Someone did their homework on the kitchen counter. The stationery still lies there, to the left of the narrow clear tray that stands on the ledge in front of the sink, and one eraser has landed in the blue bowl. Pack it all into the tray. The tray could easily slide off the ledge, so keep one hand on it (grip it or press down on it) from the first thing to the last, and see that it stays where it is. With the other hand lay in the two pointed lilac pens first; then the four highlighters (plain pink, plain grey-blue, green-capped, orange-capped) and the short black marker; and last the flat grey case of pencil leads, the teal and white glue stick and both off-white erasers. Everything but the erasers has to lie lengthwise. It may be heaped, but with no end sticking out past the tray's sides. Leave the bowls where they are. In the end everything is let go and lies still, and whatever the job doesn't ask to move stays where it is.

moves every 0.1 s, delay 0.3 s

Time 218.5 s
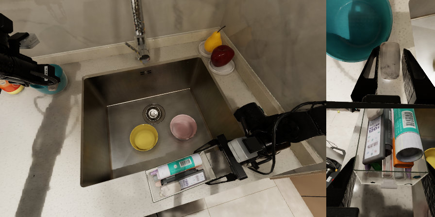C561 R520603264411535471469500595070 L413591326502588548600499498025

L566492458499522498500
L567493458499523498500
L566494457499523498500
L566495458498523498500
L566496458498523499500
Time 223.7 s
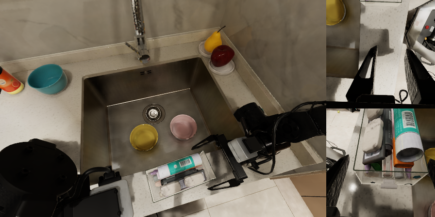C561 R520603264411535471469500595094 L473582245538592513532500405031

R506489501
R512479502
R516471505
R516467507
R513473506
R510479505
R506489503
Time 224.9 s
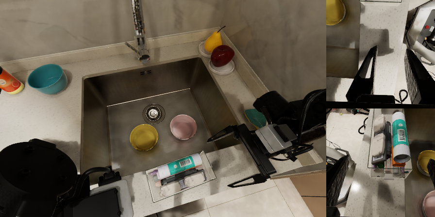C561 R528589265411534471469501595094 L473582245538592513532500405031

hold
hold
hold
hold
hold
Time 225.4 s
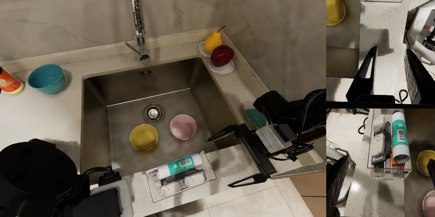C561 R528589265411534471469501595094 L473582245538592513532500405031

hold
hold
hold
hold
hold
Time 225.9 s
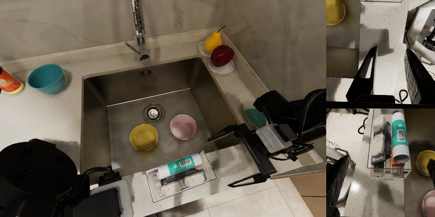C561 R528589265411534471469500595094 L473582245538592513532500405031

done
